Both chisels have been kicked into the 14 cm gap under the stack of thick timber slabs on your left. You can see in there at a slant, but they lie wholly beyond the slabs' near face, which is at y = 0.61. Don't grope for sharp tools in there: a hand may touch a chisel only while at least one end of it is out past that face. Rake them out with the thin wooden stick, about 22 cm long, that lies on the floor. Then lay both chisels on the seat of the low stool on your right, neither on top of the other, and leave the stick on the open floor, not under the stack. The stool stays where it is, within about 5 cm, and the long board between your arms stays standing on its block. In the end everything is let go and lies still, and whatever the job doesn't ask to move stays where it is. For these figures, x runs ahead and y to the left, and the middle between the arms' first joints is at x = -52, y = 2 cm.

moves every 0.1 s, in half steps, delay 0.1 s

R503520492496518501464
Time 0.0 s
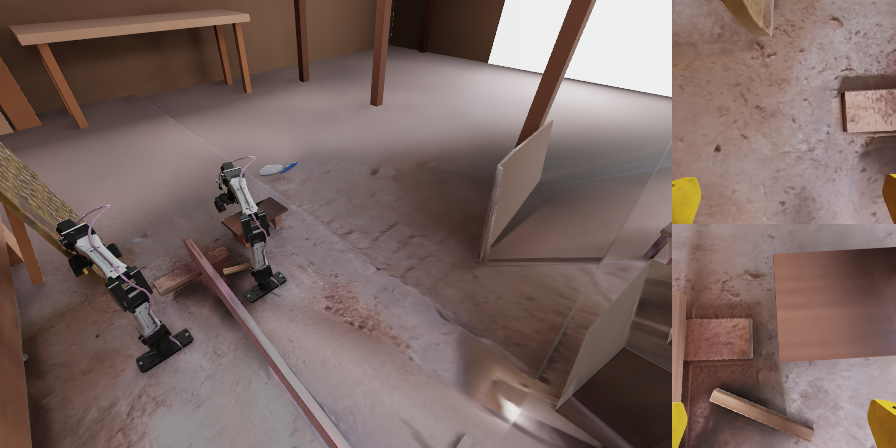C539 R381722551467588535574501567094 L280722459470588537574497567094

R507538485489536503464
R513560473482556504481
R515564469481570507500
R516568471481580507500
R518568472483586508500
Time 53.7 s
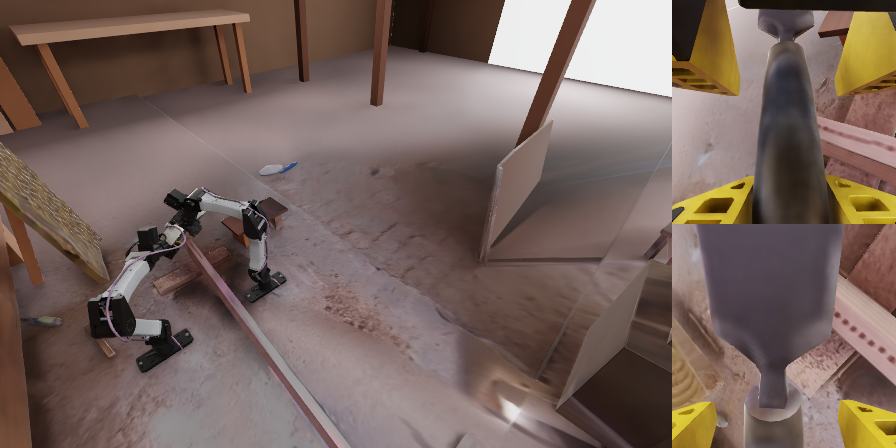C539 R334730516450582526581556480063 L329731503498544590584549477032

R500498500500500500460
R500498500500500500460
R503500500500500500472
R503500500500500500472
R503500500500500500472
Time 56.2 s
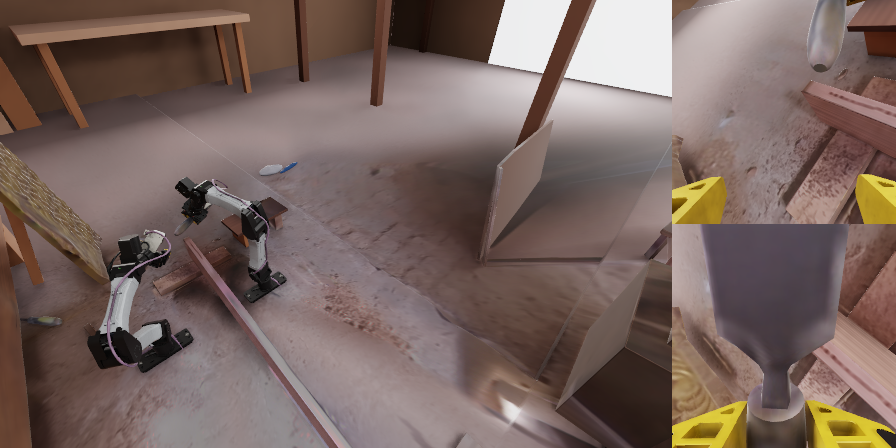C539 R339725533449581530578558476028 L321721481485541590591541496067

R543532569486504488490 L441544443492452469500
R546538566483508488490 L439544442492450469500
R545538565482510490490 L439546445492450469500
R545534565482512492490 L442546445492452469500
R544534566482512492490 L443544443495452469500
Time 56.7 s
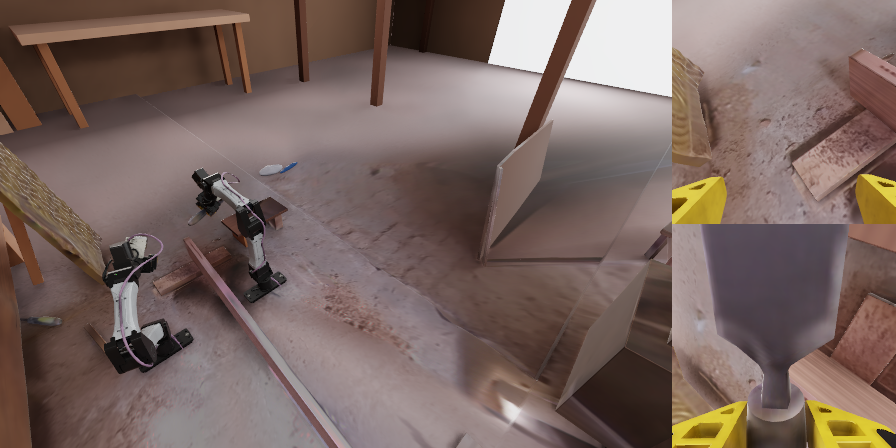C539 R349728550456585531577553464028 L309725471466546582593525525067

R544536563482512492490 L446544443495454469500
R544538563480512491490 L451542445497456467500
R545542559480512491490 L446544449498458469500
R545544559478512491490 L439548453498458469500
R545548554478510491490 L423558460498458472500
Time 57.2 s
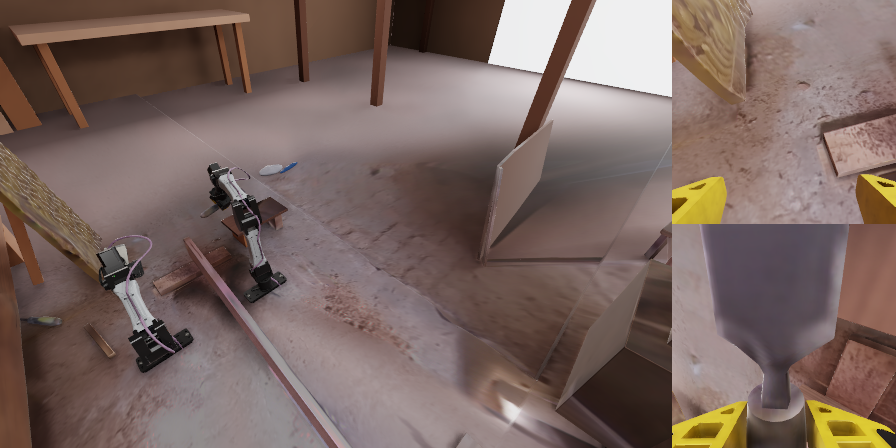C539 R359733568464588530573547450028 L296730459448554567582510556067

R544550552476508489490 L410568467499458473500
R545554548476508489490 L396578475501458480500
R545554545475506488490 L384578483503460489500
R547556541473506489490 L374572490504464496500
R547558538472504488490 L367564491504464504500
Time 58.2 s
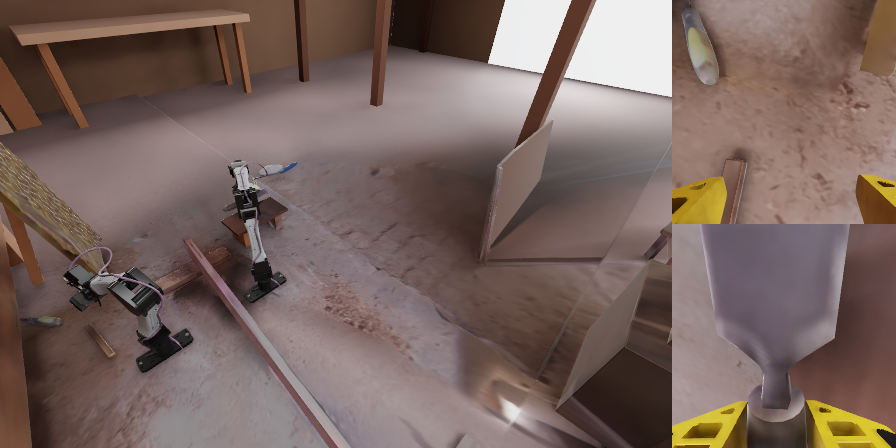C539 R377750596479596519568528432028 L252762451437570533544498590067

R522566485468500484490 L355538483502458517500
R514562471468498484490 L359530479504462518500
R511556465469498485490 L372530475504464518500
R511550465473500487490 L392534473502470517500
R509544466476500489490 L407538472502474514500
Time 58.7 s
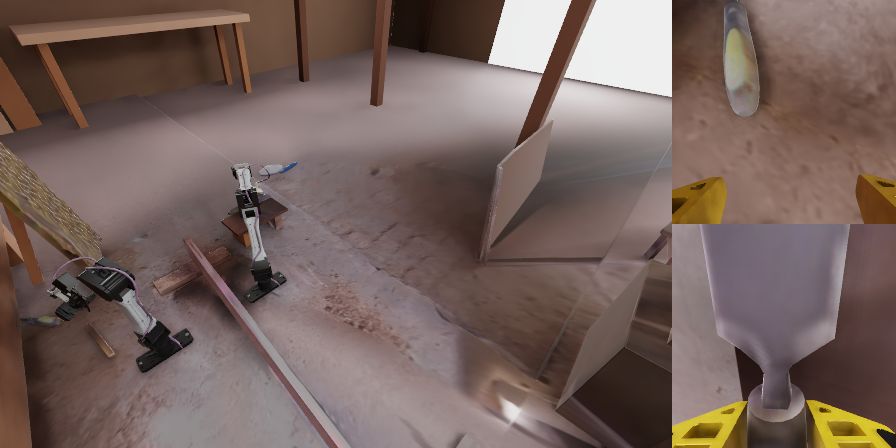C539 R380759600486598511569517429028 L229776449430569518524499597067

R509542466479500490490 L419536472501478513500
R509544466479500492490 L426534471501480510500
R508544465479500492490 L448516477501484510500
R507538466479500492490 L469502485500490508500
R505530468480500494490 L485494490498492507500
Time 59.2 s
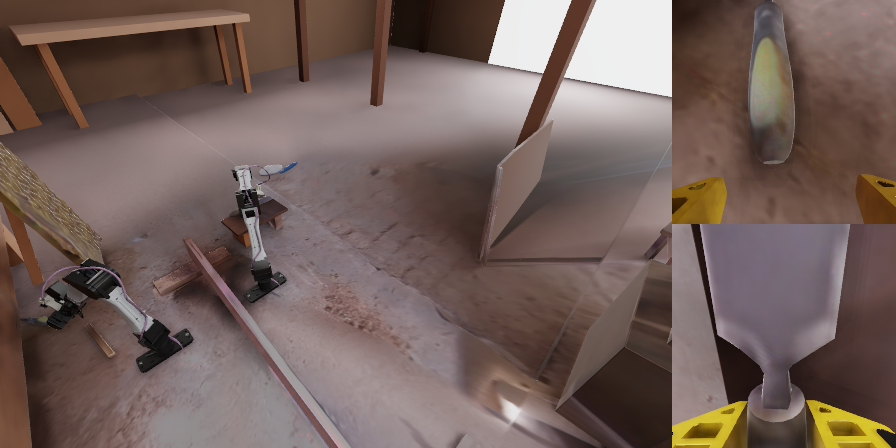C539 R380762599488599509569515429028 L217785446427568511514499599067

R505528468482500495490 L486494491498494507500
R505528468482500495490 L489496491498494504500
R505528468480500494490 L490498493
R504524469482500495490 L493500493
R504518475486500497490 L497502494
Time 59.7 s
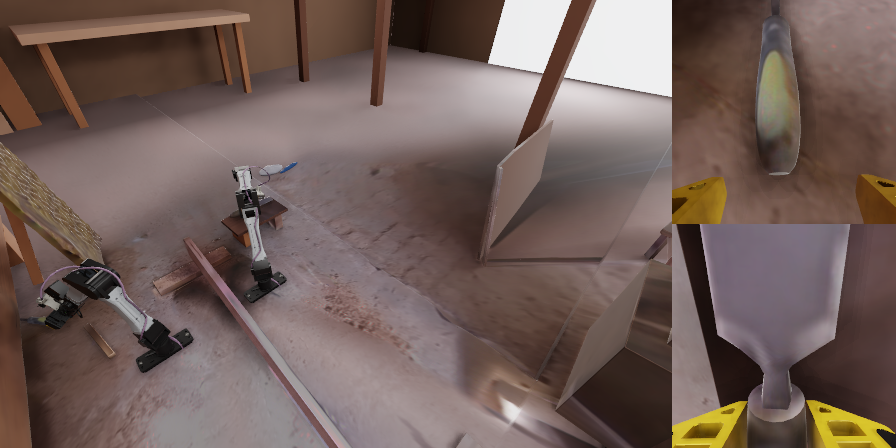C539 R381763599489599507569512429028 L215784445425565509512499599067

R501510480490500498490 L500504494
R499504487494500500490 L500504497
R497498494
R497498497
hold
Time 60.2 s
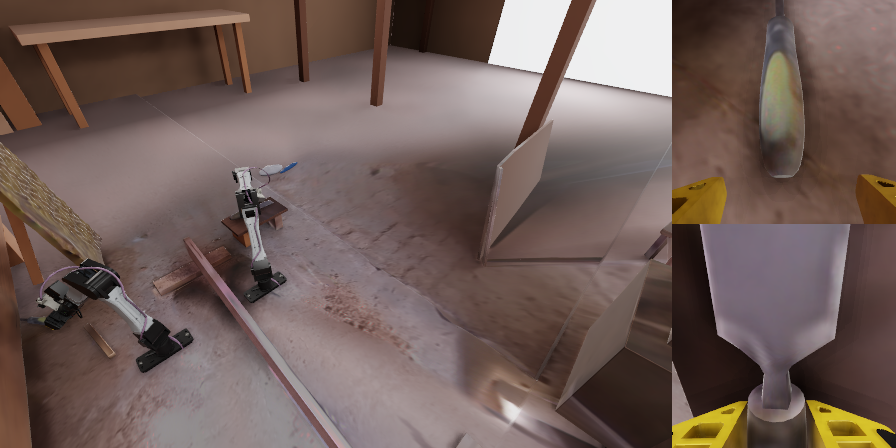C539 R381765596491600502569507428028 L215784445425565508511500599067

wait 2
R500498500500500500536 L482514501
R500498500500500500536 L463530502
R499478501503500503531 L452540502
R500462503507500504500 L459536503
R500450503510500507500 L467524506
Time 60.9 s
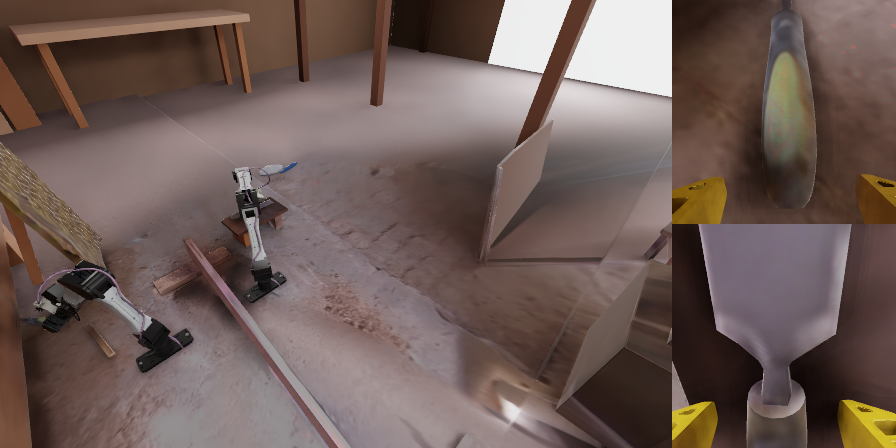C539 R381765596490599501569508428063 L209790444426566506509500600067

R501454504510500507500 L473510509
R504452502510500507500 L473506509
R506448503511500506500 L477508508
R506446503511500506500 L481510507
R504446504513500505500 L486512508
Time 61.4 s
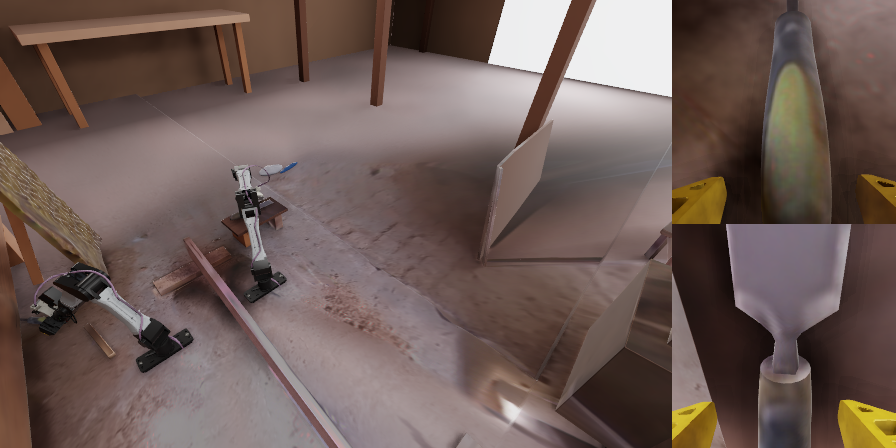C539 R380761595487599502569511429063 L204793444425566506508500600067

R506450503513500505500 L486510508
R507452502511500506500 L486510508
R508454503511500506500 L487510507
R507458504510500505500 L491506505
R507464504510500505500 L497504506
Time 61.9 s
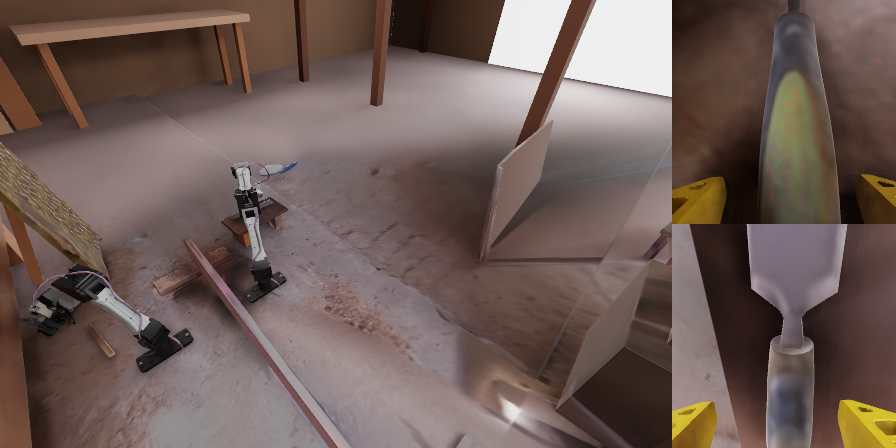C539 R379757595485599505569514429063 L201795444424565506508500600067

R508470506510500502500 L500504506
R510474505507500502500 L501504507
R510476505507500502500 L501504507
R508476506507500502500 L501504507
R508478506507500502500 L500504506
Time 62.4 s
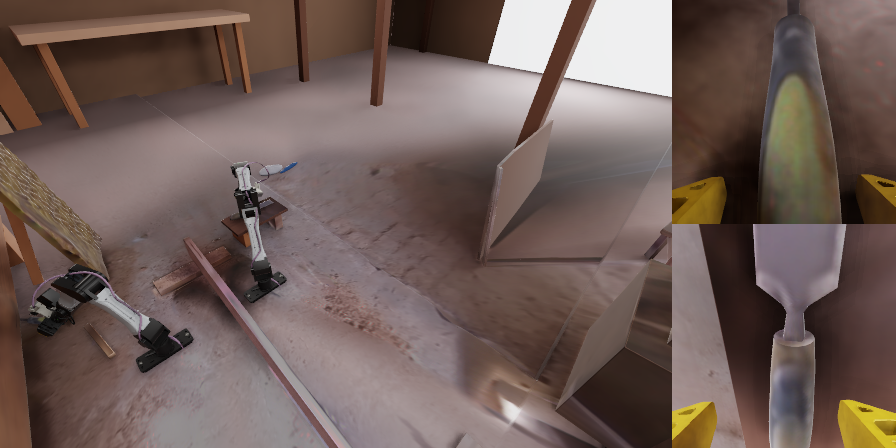C539 R379755595484599505569515429063 L201795444424565506508500600067

R507482504507500502500 L501504504
R504488502 L503504503
L504504502
R499506501 L503504500
R499512501 L503504500
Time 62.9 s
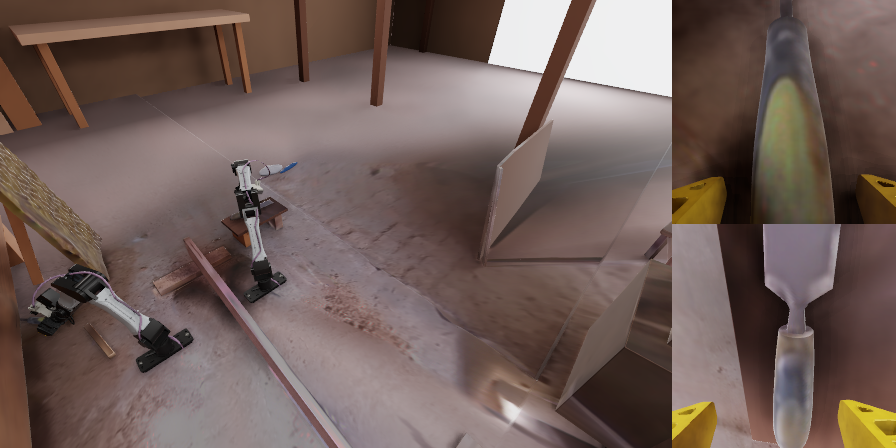C539 R380751596483598509569519430063 L201795445424565508510500599067

R499512501 L503504500
R500512500 L503504500
R500512500 L503504500
R500510500 L503504500
R499508501 L503504500
R500504503 L503504500
R500504503 L503504500
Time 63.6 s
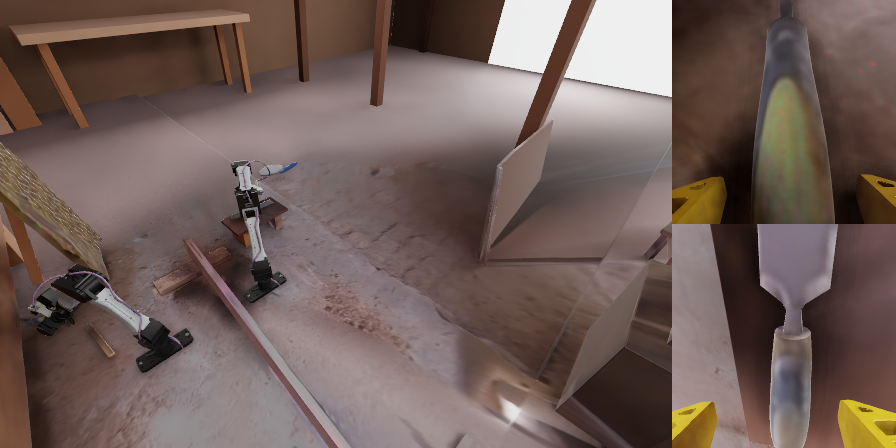C539 R380752595483598509569518430063 L201795445424565508510500599067

R499504501 L503504500
R499504501 L503504500
L503504500
L503504500
L503504500
L503504500
L503504500500498500460
L503504500500498500460
L503504497499498499460
L503504497499498499467
L503504497500498500467
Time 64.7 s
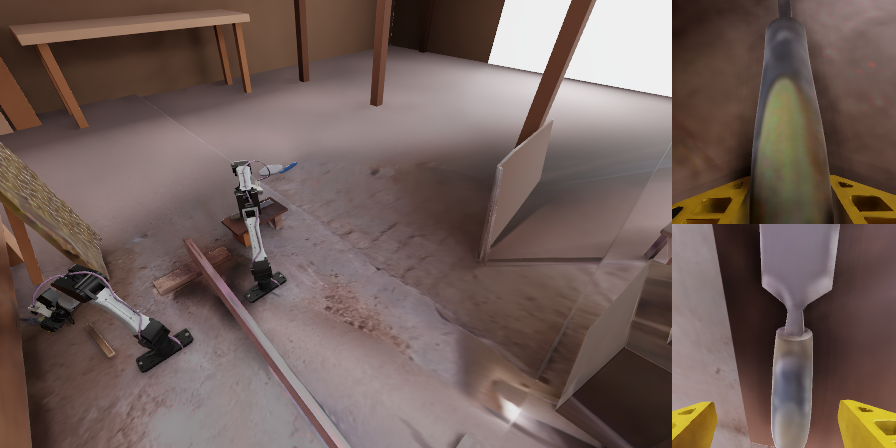C539 R380752595483598509569518430063 L201795445424565508510500599033

L503504497500498500467
L502504496
L503504497
L503504497
L503504497
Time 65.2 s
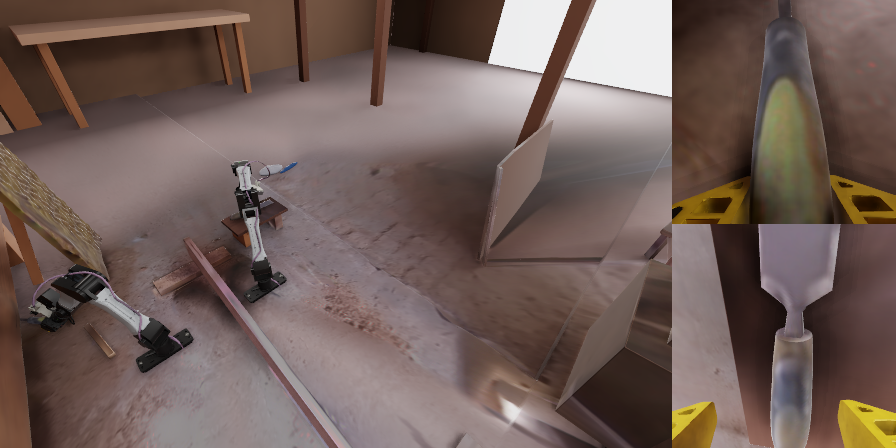C539 R380752595483598508569518429063 L201795445424565508510499599033

L503504497
L503504497
L503504497
L503504497
L503502497
L503502497
L501502499
L501504499
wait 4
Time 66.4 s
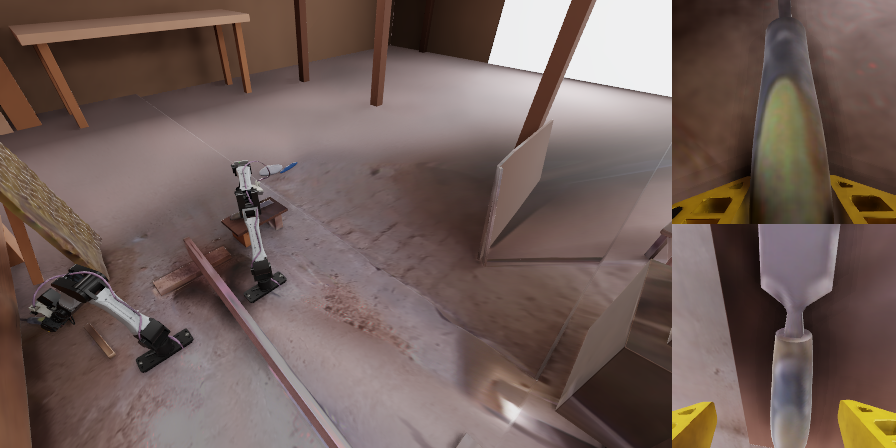C539 R380752595483598508569518429063 L201795445424564508510500600033

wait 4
L521478496
L543452495
L573430486500502497490
L588408483500506500490
L598404476504514504490
L600400472505520511490
L597398471509524519490
